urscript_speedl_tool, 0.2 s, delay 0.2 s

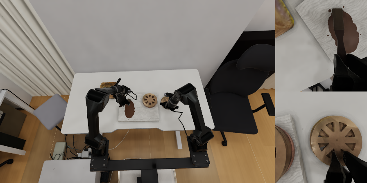R 227 1132 527, 10 90 42, 97 1 -25, 22. L -146 1039 501, -1 100 -2, 86 0 -52, 19. Camera 1166, -2 86 51, 100 3 0

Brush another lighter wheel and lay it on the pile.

speedl(in_tool([-0.010, 0.004, 0.015, 0.00, 0.00, 0.00]), a=5) # right
rq_move(201) # right
speedl(in_tool([0.000, 0.000, 0.000, 0.00, 0.00, 0.00]), a=5) # left
rq_move(255) # left
